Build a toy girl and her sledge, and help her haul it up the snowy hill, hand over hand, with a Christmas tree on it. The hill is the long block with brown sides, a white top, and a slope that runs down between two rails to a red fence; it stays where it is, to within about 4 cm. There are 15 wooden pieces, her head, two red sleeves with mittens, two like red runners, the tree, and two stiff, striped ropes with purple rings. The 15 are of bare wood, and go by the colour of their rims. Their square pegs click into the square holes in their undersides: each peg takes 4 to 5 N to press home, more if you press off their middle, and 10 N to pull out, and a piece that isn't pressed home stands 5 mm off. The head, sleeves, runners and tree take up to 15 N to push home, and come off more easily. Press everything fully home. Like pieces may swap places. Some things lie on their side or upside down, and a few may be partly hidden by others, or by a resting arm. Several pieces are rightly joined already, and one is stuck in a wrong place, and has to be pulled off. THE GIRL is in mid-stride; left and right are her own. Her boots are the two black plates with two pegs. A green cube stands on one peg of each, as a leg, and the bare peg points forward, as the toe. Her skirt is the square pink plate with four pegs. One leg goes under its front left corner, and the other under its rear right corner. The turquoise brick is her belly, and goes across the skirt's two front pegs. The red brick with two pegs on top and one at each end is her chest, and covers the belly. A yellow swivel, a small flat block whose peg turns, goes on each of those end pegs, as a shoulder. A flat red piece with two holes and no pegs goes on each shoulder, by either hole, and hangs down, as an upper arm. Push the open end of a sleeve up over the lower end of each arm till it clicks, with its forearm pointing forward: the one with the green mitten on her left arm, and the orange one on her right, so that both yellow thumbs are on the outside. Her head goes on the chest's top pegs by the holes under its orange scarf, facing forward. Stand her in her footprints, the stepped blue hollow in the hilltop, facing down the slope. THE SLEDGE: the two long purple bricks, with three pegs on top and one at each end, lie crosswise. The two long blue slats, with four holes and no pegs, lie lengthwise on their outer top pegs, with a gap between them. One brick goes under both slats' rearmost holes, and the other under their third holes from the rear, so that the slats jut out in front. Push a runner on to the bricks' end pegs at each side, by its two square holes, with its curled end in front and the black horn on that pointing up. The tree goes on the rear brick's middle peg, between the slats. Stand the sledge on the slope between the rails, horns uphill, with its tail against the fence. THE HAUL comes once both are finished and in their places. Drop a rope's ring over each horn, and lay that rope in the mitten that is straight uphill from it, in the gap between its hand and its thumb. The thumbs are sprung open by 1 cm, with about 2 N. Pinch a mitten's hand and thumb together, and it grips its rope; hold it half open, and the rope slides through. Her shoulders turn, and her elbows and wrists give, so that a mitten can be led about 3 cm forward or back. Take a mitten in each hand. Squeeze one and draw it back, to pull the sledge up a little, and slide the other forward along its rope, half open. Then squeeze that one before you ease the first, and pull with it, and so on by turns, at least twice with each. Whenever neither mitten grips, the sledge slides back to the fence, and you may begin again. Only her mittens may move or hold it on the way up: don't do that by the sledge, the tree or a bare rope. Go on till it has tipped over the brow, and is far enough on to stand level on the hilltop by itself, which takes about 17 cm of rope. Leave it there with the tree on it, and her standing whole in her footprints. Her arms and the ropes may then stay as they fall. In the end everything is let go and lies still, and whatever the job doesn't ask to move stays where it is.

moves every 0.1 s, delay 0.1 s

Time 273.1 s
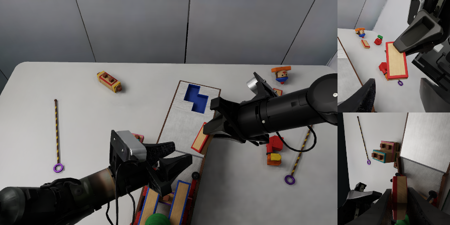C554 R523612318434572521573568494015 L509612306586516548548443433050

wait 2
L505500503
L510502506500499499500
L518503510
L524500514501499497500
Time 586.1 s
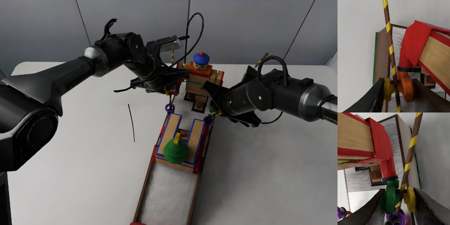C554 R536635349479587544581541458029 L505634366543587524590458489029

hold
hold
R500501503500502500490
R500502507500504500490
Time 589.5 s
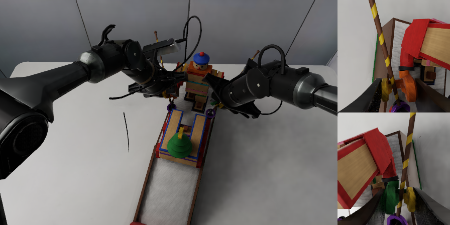C554 R537635356480587544581540457029 L504634363543586527590457493035

L500500498
L500500498
L500499498
L500500498
L500500498
L500499498
L500499498
R500500500500499500524 L500499498500500501517
R500500500500499500524 L500500498500500501517
R500500500500500500516 L500499498500501500510
R498501499
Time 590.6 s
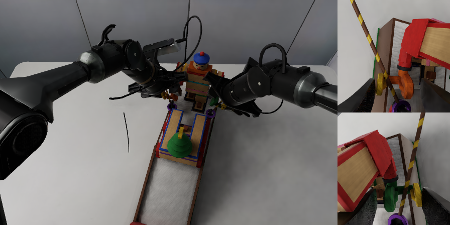C554 R538635357480587544581540457051 L504633363543586528590458493051

R498501499
R498501498 L500501498
R498501498 L500501498
R498501498 L500501498
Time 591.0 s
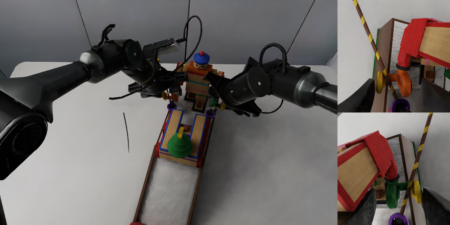C554 R538635357480587545581541457052 L504633363543586528590458493052

R498501498
R498501498
R498501498
R501494494 L497493497
R504487491 L493486494
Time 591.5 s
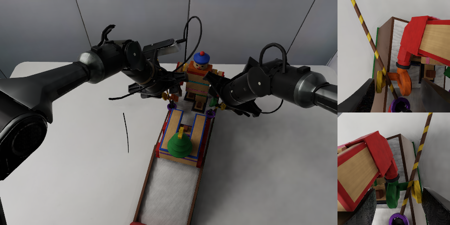C554 R538635357480587545581541457052 L504633362543586527590457492052

R507477486 L489477490
R508470482 L484472487
R512471476 L478473485
R515474473 L473477484497499502500
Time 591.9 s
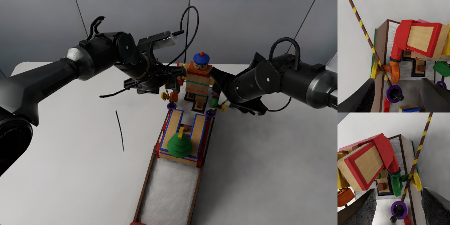C554 R539627353479587545580542457052 L502625360544585529589456492052

R518479469 L469482483497500503500
R520484467498499499500 L467485482497500503500
R522486466497499498500 L465486481498501503500
R521486465497499498500 L466485481
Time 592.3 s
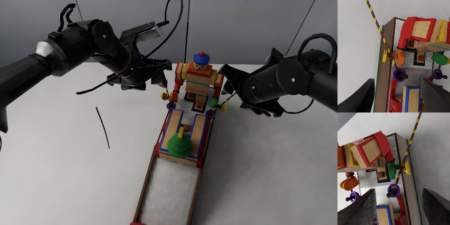C554 R544618346479586547580542457052 L492617356543585528590457493052

R520487466497499499500 L468485482
R519489468497499499500 L471486483
R514494475497498499500 L479490486
R510497480497498499500 L485494489
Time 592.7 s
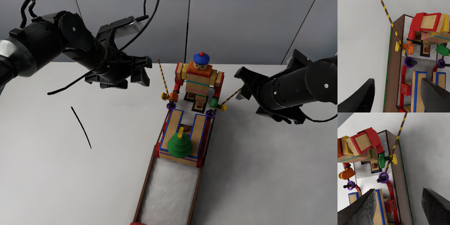C554 R550612337480586546580542457052 L482611352543586529590458492052

R506501487 L492499492
R503504491 L496502495
R501505493 L498503496
R501505494 L498503497
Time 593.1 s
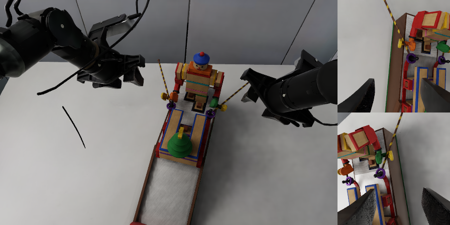C554 R551610334480587546580541457052 L480609350543586529590458492052

R501505494 L498503497
R501505494 L498503497
R501505494 L498503497
R501505494 L498503497
R501504495 L499503497
R501503497 L500502498
R500501498
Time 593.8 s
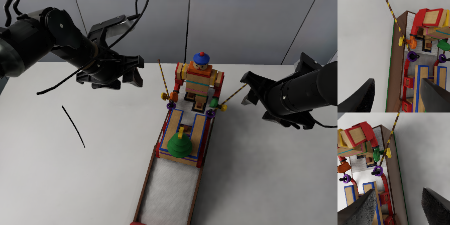C554 R551611333480587544581540457052 L479609349543586527590458492052

hold
hold
hold
hold
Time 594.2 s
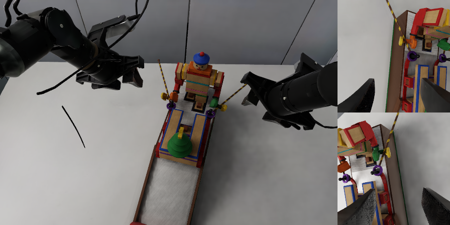C554 R551611333480587544581540457052 L479610349543586527590458492052

hold
hold
hold
hold
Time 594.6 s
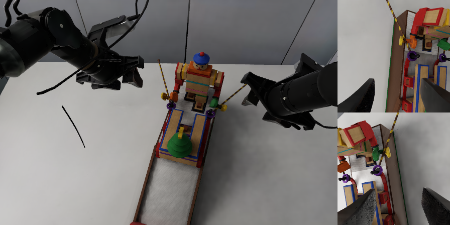C554 R551611333480587544581540457052 L479610349543586527590458492052

hold
hold
hold
hold
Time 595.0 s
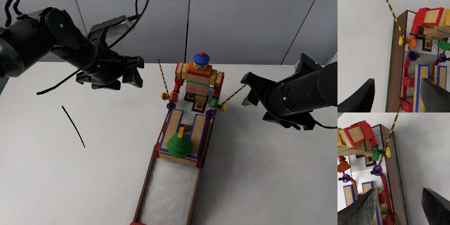C554 R551611333480587544581540457052 L479610349543586527590458492052

done
